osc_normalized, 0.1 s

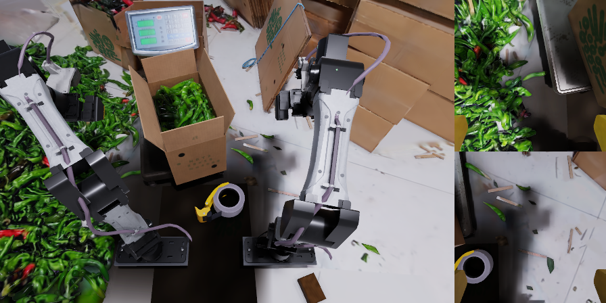R 273 -228 406, 47 -1 -88, 2 -100 3, 94. L 272 349 397, 44 -2 -90, 0 -100 3, 94. Camera -190 -34 934, 54 0 -84, 0 -100 0

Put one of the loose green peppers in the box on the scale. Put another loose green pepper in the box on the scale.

[0.023, 0.018, -0.052, -0.004, 0.044, 0.038, -0.15, 0.008, 0.001, -0.053, -0.051, 0.034, 0.063, -0.14]
